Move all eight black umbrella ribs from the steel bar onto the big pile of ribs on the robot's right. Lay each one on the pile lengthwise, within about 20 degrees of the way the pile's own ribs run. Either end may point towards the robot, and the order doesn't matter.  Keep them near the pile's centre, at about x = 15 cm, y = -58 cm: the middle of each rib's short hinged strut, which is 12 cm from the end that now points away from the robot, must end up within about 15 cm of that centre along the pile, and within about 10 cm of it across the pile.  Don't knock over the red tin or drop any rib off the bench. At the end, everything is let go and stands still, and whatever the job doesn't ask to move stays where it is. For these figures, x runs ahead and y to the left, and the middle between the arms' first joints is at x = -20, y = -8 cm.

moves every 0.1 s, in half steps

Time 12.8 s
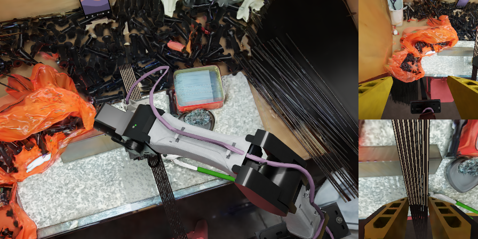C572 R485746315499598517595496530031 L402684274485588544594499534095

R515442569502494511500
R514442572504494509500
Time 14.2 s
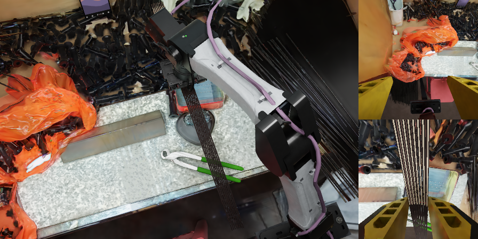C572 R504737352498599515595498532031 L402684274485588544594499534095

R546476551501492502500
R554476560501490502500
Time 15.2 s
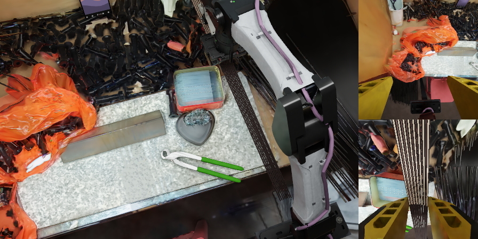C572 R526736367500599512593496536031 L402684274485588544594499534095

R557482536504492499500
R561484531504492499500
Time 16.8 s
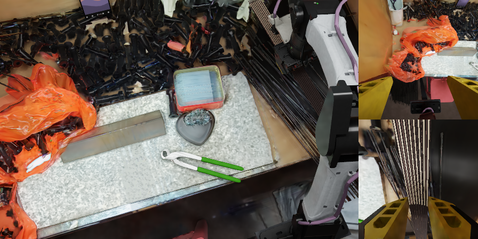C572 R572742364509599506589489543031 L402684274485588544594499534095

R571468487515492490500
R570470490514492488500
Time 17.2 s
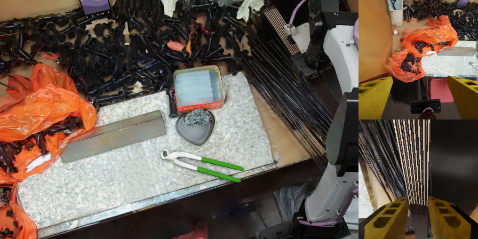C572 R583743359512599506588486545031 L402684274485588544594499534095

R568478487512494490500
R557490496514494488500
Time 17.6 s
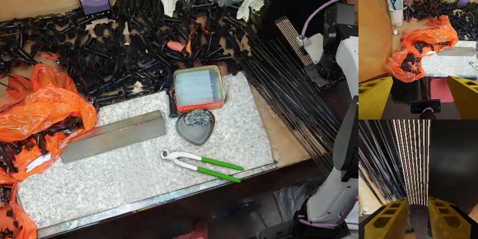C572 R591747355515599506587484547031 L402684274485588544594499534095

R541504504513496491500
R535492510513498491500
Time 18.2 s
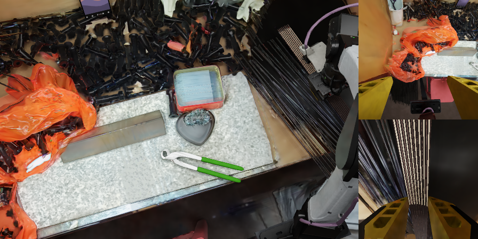C572 R594752353517598507586482548031 L402684274485588544594499534095

R518492512510500493500
R519496511510500493500
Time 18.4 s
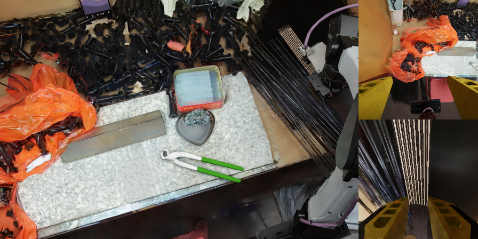C572 R595753354517598508586481548031 L402684274485588544594499534095

R518498510508500495500
R517496511508500495500
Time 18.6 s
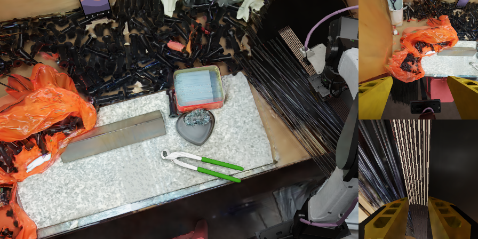C572 R595754353518598508586481548031 L402684274485588544594499534095

R515490512508500495500
R514488510507500496500
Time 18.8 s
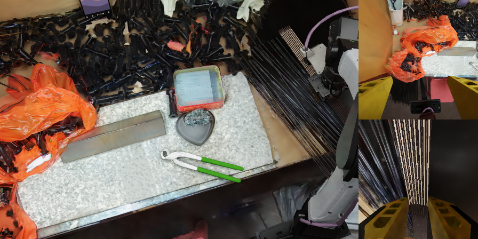C572 R595754353518598509586480548031 L402684274485588544594499534095

R514488510507500496500
R514488510507500496500
R514488510507500496500
R513488508507500496500
R511488509507500496500
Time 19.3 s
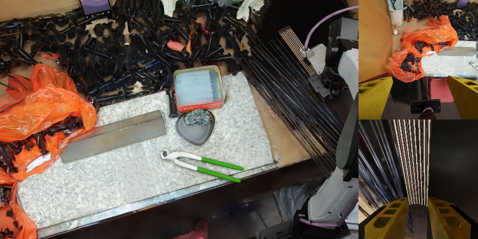C572 R595754354518598509585480548031 L402684274485588544594499534095

R511488509507500496500
R511488509505500497500
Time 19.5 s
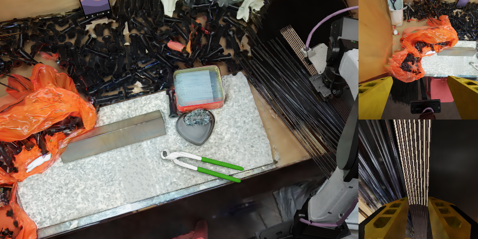C572 R596754354519598510585479548031 L402684274485588544594499534095

R507490507
R501492504
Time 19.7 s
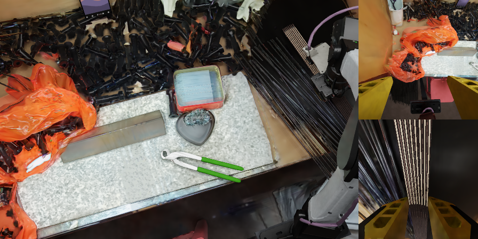C572 R597754354520598510585478547031 L402684274485588544594499534095

R495492503
R494494502
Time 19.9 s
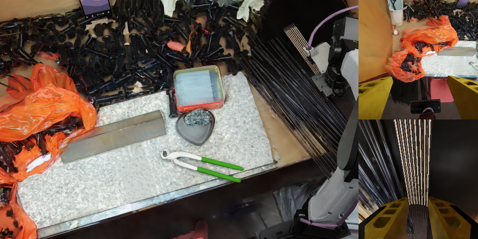C572 R598753355520597511585477547031 L402684274485588544594499534095

R491494501
R493498500
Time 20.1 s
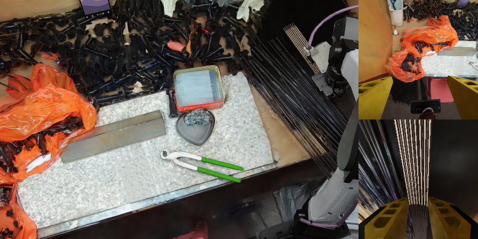C572 R598753355521597511585476548031 L402684274485588544594499534095

R492498498
R493498500
R494498499
R494498499
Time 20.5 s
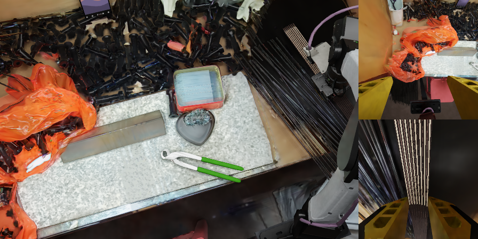C572 R598753354520597511585477548031 L402684274485588544594499534095

R496498501
R497498502
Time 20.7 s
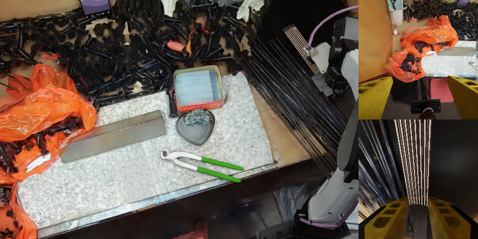C572 R598753354520597511585477548031 L402684274485588544594499534095

hold
hold
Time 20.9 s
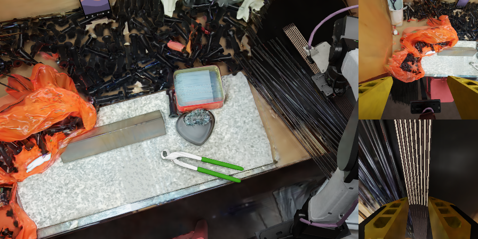C572 R598753355520597511585478548031 L402684274485588544594499534095

hold
hold
hold
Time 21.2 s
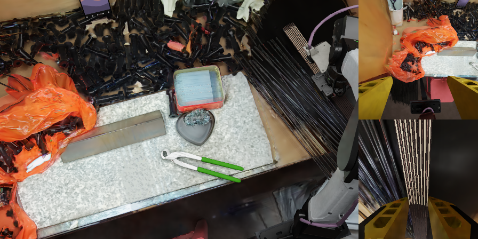C572 R597753355519597511585478548031 L402684274485588544594499534095

R500500500500502500517
R500498500500502500517
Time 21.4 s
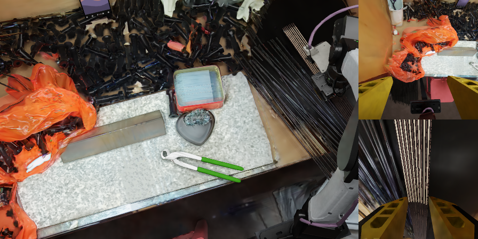C572 R598753355519597511585478547041 L402684274485588544594499534095

R499496498502500499512
R498496497
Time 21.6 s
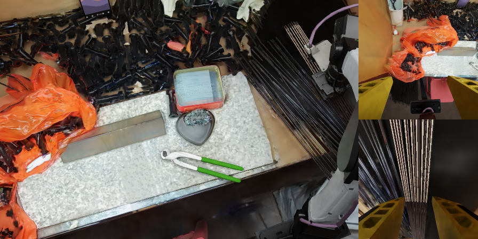C572 R598751355520597512585477547047 L402684274485588544594499534095

R495480492
R490466488
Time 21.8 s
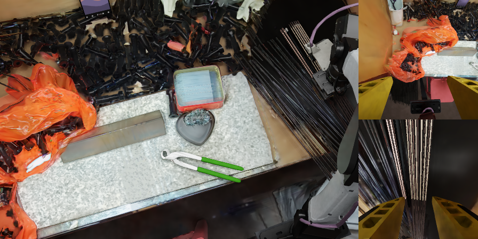C572 R597750355520597513585476547047 L402684274485588544594499534095

R482432483
R476406482
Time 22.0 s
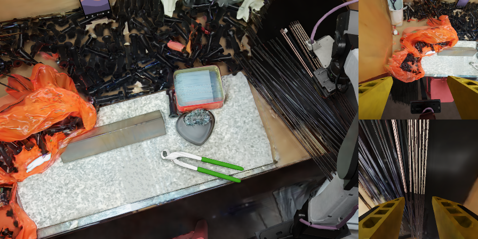C572 R596743355520597515585476546047 L402684274485588544594499534095

R473396477493500500500
R475402469490502499500
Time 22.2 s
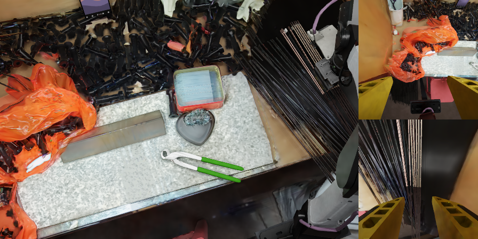C572 R594732356520596518585474546047 L402684274485588544594499534095

R481448464486502500500
R490490463483502499500
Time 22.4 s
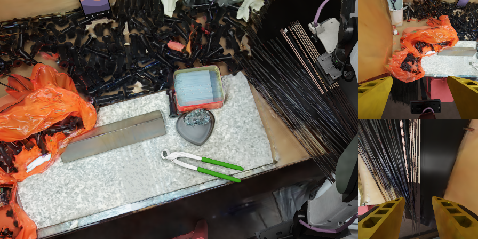C572 R593726355520596518585474546047 L402684274485588544594499534095

R496516469483502499500
R500520481487500499500
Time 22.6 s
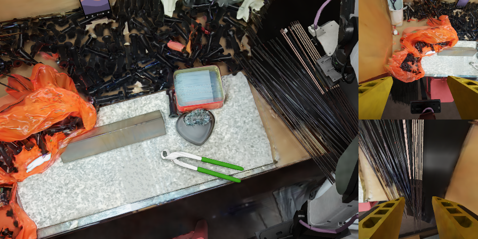C572 R592726353519597515585476546047 L402684274485588544594499534095

R500518488492500498500
R502516492492500498500
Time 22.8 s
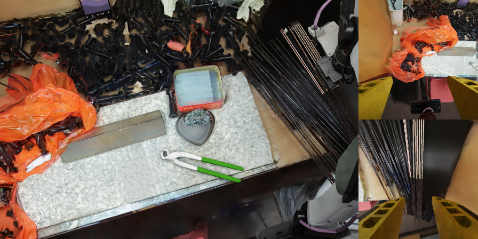C572 R592726353519597514585476546047 L402684274485588544594499534095

R500516493492500498500
R501516494494500499500
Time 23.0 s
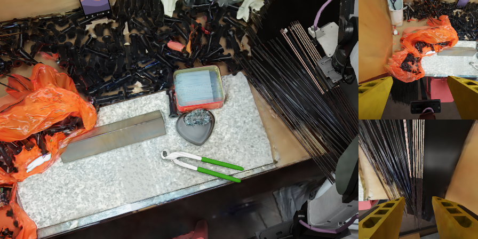C572 R592726352520597513585476546047 L402684274485588544594499534095

R499516496
R501516497
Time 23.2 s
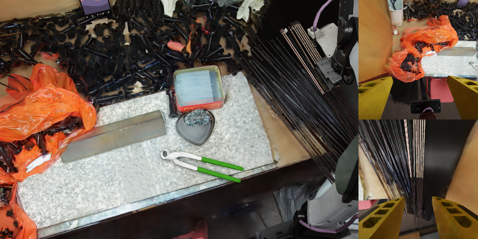C572 R592727352520597512585476547047 L402684274485588544594499534095

R500512500
R499506503
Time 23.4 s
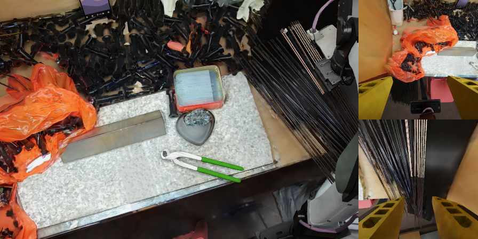C572 R592728351520597511585477547047 L402684274485588544594499534095

R501502504
hold
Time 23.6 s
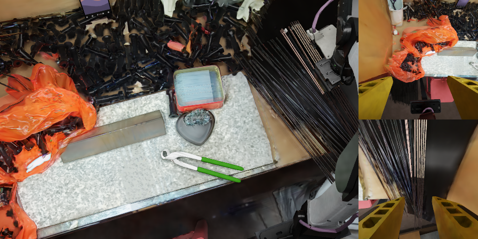C572 R592728352520597511585477547047 L402684274485588544594499534095

hold
hold
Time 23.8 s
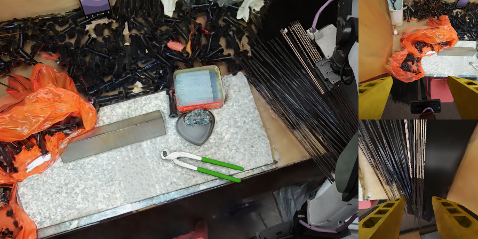C572 R592728352520597512585477547047 L402684274485588544594499534095

hold
hold
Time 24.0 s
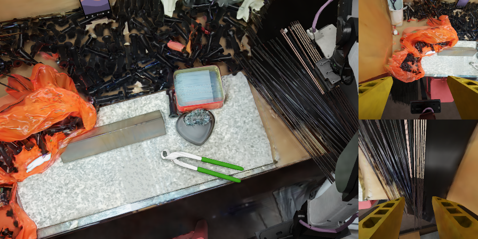C572 R592728352520597512585477547047 L402684274485588544594499534095

hold
hold
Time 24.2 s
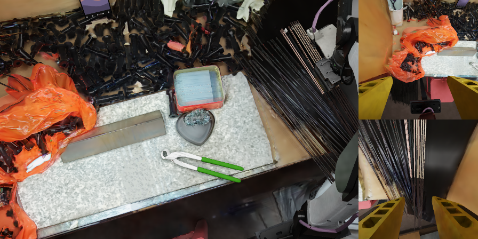C572 R592728352520597512585477547047 L402684274485588544594499534095

hold
hold
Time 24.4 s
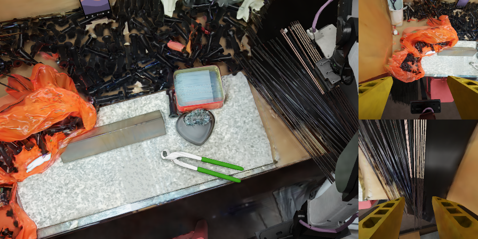C572 R592728352520597512585477547047 L402684274485588544594499534095

hold
hold
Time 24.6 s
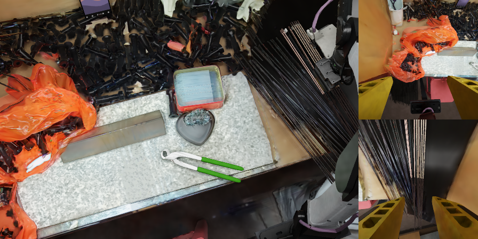C572 R592728352520597512585477547047 L402684274485588544594499534095

hold
hold
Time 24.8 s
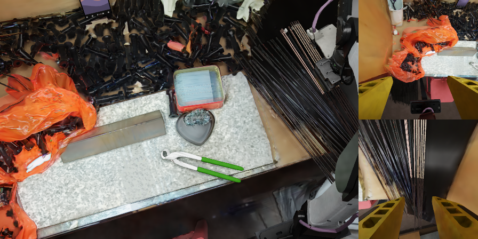C572 R592728352520597512585477547047 L402684274485588544594499534095

hold
hold
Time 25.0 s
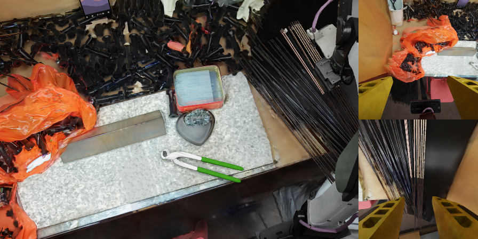C572 R592728352520597512585477547047 L402684274485588544594499534095

done
